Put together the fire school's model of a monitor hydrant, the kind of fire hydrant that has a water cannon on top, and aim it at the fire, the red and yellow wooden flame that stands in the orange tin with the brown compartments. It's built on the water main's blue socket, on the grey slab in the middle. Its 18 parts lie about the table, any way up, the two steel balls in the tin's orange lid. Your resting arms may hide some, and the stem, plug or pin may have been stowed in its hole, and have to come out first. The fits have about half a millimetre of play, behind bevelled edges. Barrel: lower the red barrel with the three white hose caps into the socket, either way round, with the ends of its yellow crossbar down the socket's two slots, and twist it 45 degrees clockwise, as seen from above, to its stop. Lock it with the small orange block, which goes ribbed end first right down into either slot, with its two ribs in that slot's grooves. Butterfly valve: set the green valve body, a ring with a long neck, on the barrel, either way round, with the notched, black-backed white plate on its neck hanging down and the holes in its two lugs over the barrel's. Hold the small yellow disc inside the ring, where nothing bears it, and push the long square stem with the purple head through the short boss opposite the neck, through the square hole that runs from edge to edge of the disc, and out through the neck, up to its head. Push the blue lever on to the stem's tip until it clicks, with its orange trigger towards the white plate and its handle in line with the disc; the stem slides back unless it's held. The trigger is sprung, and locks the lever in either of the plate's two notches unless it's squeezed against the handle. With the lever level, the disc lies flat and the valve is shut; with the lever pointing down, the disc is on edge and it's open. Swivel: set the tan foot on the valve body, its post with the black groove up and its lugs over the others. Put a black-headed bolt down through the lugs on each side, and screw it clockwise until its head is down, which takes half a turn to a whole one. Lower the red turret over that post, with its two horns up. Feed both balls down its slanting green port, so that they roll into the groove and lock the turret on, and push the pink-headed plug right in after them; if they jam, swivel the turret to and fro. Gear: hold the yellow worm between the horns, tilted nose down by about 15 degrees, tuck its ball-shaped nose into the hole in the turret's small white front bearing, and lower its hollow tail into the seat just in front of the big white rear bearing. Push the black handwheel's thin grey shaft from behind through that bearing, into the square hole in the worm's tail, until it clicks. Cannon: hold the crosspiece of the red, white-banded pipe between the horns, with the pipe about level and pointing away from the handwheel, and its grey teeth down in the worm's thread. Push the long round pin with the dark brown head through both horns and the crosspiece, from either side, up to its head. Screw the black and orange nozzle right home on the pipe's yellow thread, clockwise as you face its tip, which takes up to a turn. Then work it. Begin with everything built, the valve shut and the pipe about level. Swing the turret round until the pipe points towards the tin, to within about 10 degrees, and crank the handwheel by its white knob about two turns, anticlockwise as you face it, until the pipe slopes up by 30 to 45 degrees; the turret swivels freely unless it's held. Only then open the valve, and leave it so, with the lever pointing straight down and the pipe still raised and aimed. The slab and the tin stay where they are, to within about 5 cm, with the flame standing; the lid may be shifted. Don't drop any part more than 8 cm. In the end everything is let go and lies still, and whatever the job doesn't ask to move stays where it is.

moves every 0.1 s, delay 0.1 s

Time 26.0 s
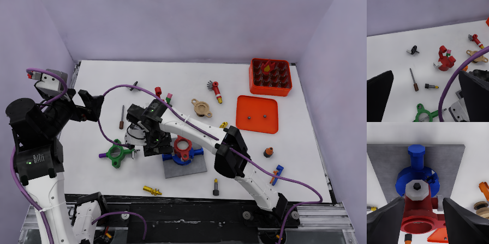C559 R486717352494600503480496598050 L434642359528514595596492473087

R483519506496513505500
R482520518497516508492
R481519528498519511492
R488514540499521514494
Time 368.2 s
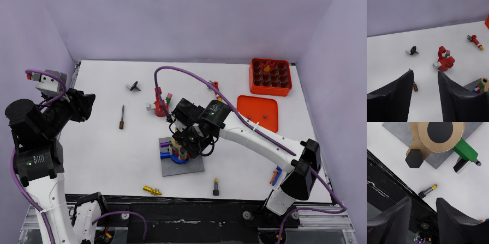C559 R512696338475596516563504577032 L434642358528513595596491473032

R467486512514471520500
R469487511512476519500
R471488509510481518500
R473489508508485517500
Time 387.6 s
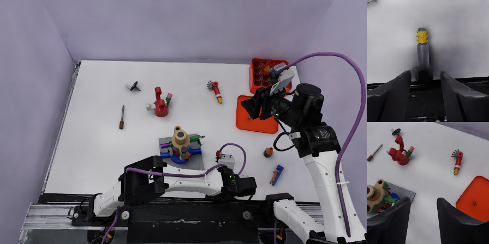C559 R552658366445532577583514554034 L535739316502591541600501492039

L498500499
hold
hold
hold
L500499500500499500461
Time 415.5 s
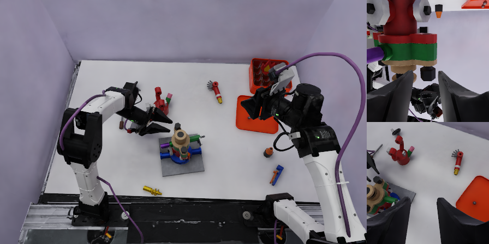C559 R552658366445532577583515554034 L488707367581555482521502598032

L492483496505508515500
L495483497506508516500
L498481498507508517500
L502480496508509518500
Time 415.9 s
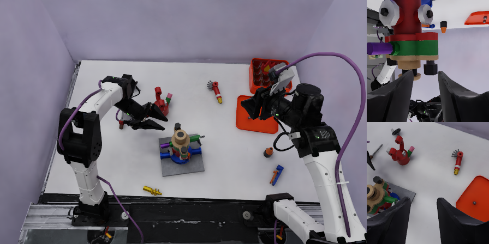C559 R552658366445532577583515554034 L484705368571568480527501596032

L504479496510509519500
L505479497511509520500
L509477497512508517500
L514473498513508514500
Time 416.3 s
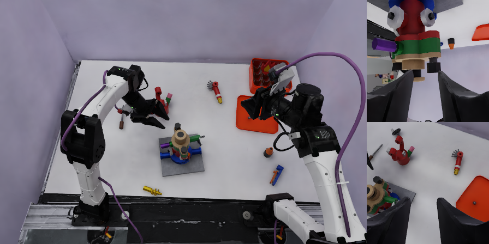C559 R552658366445532577583515554034 L485701367550584482538497593032

L514476498513507514500
L512478498513506515500
L507484500512503516500
L502489501510501515500
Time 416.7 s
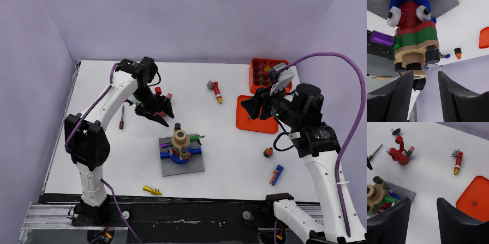C559 R552658366445532577583515554034 L488695367534593491548491587032

L499493503509500514500
L499494504509499514500
L504491505512501513500
L510488504515503513500
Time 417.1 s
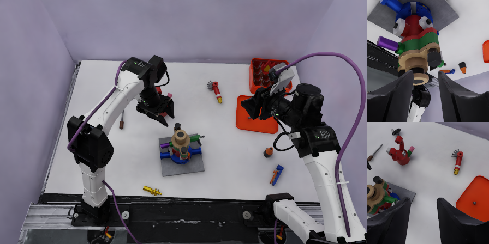C559 R552658366445532577583515554034 L488695367520598498552492585032

L513487505516503512500
L513488506517503512500
L513491510517502511500
L511493512517501509500
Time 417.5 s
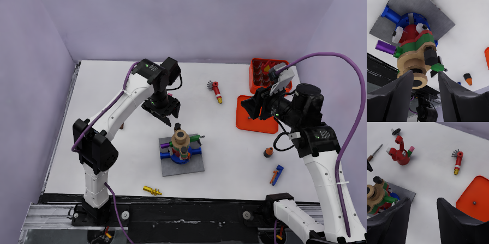C559 R552658366445532577583515554034 L491693367504599512560488579032

L510493512514500505500
L508494509511499503500
L508497507509499501500
L509499504507500501500
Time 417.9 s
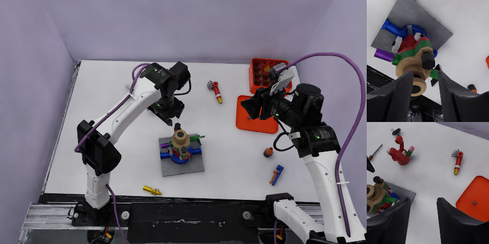C559 R552658366445532577583515554034 L491693368494597522563487576032

L510501501506501501500
L510499501506501499500
L509497502505500498500
L508495503504499497500
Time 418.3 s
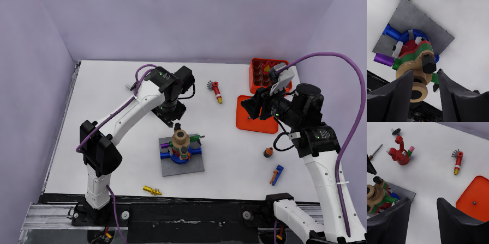C559 R552658366445532577583515554034 L492695367490597524565488575032

L508490504505499495500
L508490504504499495500
L508490503504499495500
L508490502504499495500
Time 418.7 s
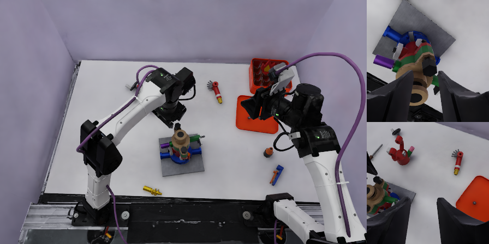C559 R552658366445532577583515554034 L492696368489596525566489574032

L508490502504499495500
L506490501503499496500
L504491500502500497500
L501492500
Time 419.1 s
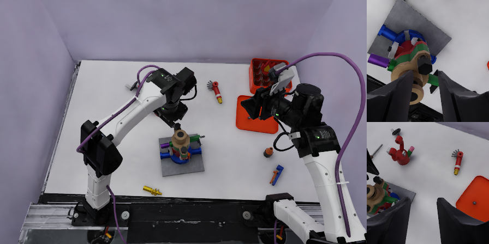C559 R552658366445532577583515554034 L493696368491596526565486575032

L501493500
L501494500
L501497500
hold
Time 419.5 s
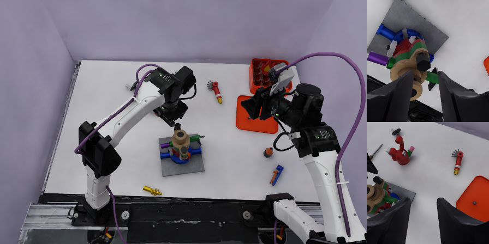C559 R552658366445532577583515554034 L494694368492596528565484575032

hold
hold
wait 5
L500505500496500504500
L500508500492500508500
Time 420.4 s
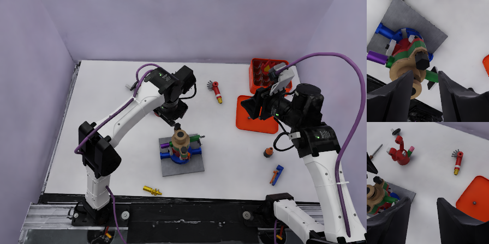C559 R552658366445532577583515554034 L494694368493596528565483574032

L499513498491500509500
L495524493489500510500
L494530491489500510500
L497527494491500509500
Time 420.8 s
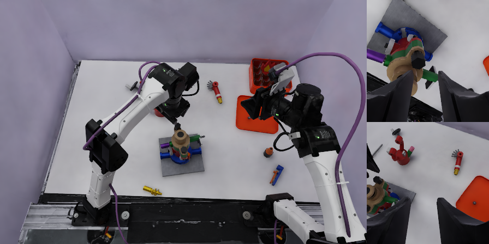C559 R552658366445532577583515554034 L495693369490596525565487575032

L500527498493500507500
L503525500494500506500
L501521499495500505500
L500519498496500505500
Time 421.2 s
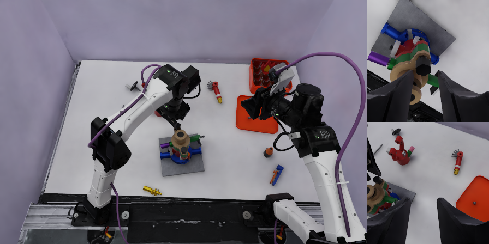C559 R552658366445532577583515554034 L495698368486597520565494575032

L499520497496500505500
L499521496495500505500
L498521497496500505500
L499518498496500504500
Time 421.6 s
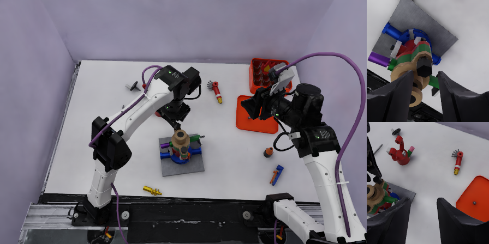C559 R552658366445532577583515554034 L494699368485597519566495575032

L499517499497500504500
L500515499497500503500
L500515499497500503500
L500514499497500503500
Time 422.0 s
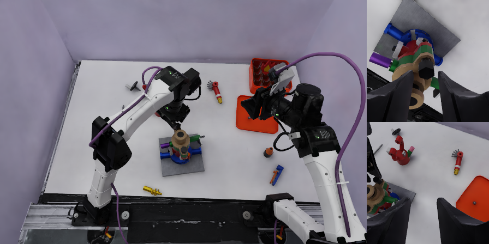C559 R552658366445532577583515554034 L494700368484597518566496575032

L500511500498500503500
L500506500
hold
hold
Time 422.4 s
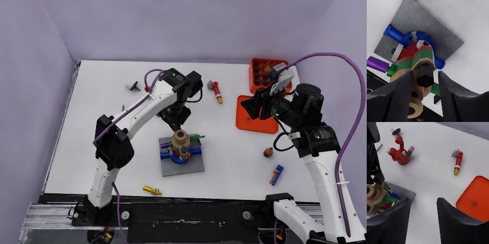C559 R552658366445532577583515554034 L495704367482597516566500575032

L499498500
L499498500
L499498500
L498498500
L498498500
L498498500
L499498500
L499498500
L499498500500500500494
L499498500500500500494
L499498500500500500488
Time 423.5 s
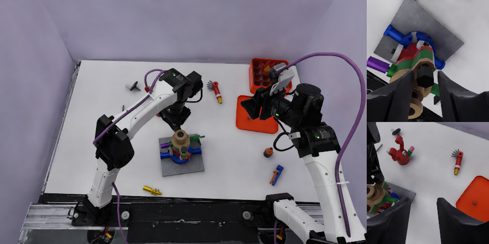C559 R552658366445532577583515554034 L494704368482597516566500575029

L499498500500500500488
L500498500500500500488
L500498500500500500489
L499498500500500500494
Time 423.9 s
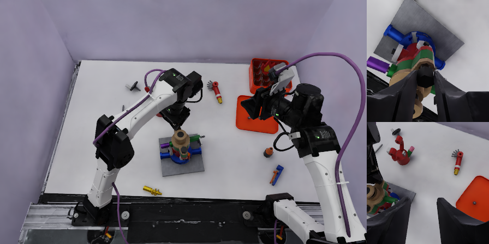C559 R552658366445532577583515554034 L494704368482597516566500575021

L500498500500500500494
L500499500500508500494
L500499501500515500504
L501499501500523500500
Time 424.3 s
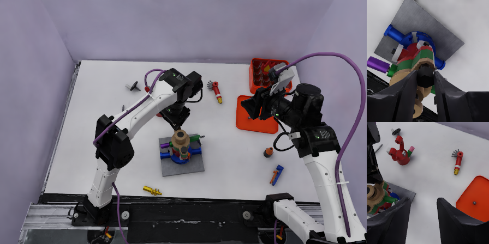C559 R552658366445532577583515554034 L494704368482597516567500574021

L501499501501527499500
L502499501501530499500
L502499501501531499500
L502500502500532499500
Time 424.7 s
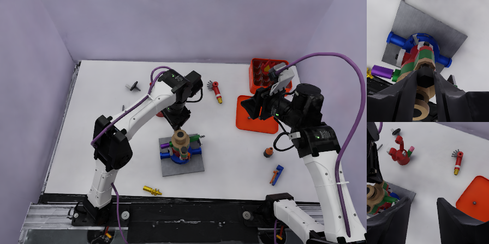C559 R552658366445532577583515554034 L495704368486597520581500558021

L502500501500532499500
L502499501501532499500
L503499501501532499500
L503499501501532499500
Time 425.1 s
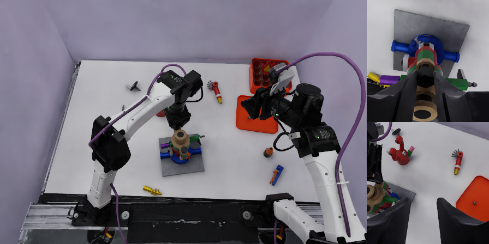C559 R552658366445532577583515554034 L495704368490597522593501537021

L503499501500533499500
L502500500500533499500
L502500499500533499500
L502499499500533499500
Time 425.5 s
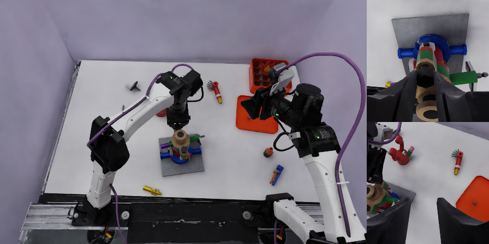C559 R552658366445532577583515554034 L496704368497597524600501507021

L502499499500533499500
L502500499500533498500
L501500498500532498500
L502500498500532498500
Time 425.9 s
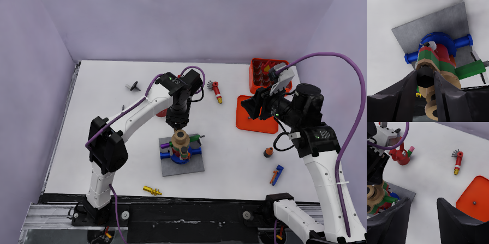C559 R552658366445532577583515554034 L497704368504597523598501479021

L502500498500533498500
L502500498500533498500
L502500497500533498500
L503500497500533498500
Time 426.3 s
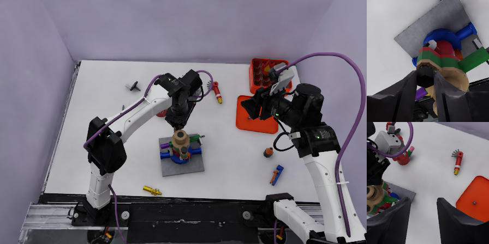C559 R552658366445532577583515554034 L498704367510597521588501453021

L502500497500533498500
L502500497500533498500
L502500497500533498500
L502500498500533498500
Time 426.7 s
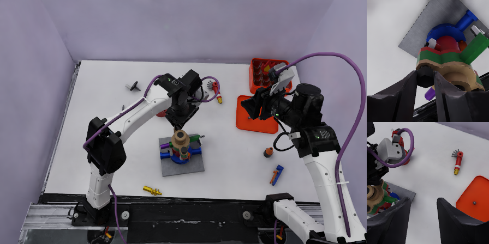C559 R552658366445532577583515554034 L498704367515597517572501431021

L501500498500533498500
L501500497499532498500
L501500497499532498500
L501500498499532498500
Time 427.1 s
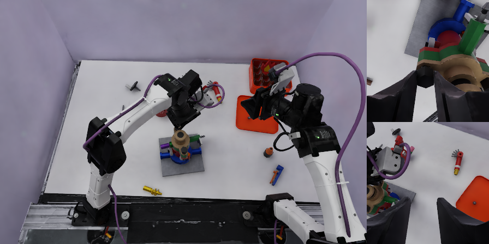C559 R552658366445532577583515554034 L499704366519597512551501414021

L502500498500533498500
L502500498500533498500
L502500498499533498500
L502500498499533498500
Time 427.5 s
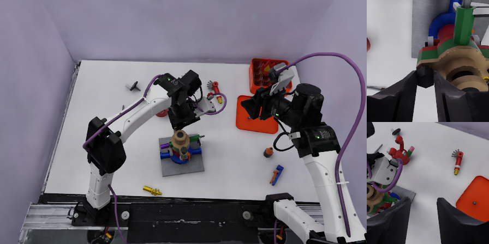C559 R552658366445532577583515554034 L499704365522597507526501403021

L502500498499533498500
L502501499498524498500
L502501500498516498500
L502501500498509498500
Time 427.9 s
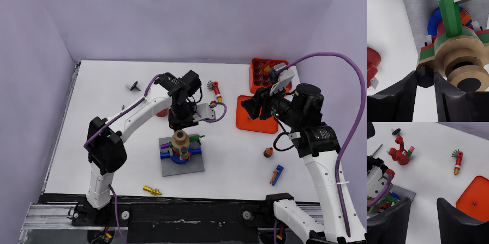C559 R552658366445532577583515554034 L498704365523597501500501400021

L502501500498506497500
L502501501498504497500
L502501501498503497500
L502501501498502497500
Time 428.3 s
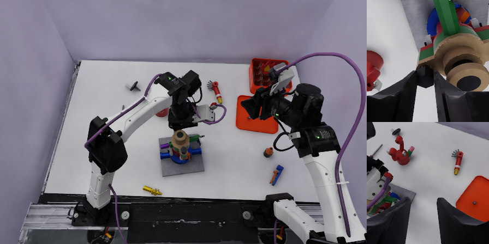C559 R552658366445532577583515554034 L498704364523597500496501400021

L502501501
L503501500
L503501500
L503500500
